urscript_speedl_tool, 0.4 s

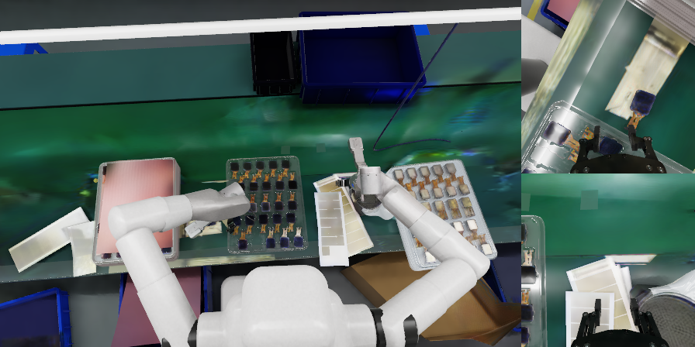R 320 1169 442, -3 94 34, 100 1 6, 43. L -127 1231 303, -15 99 -9, -59 -1 80, 42. Camera 1271, 0 93 38, 100 0 0

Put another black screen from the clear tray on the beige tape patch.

speedl(in_tool([0.000, 0.000, 0.000, 0.00, 0.00, 0.00]), a=5) # right
rq_move(101) # right
speedl(in_tool([-0.055, -0.086, -0.016, 0.11, -0.08, -0.55]), a=5) # left
rq_move(101) # left
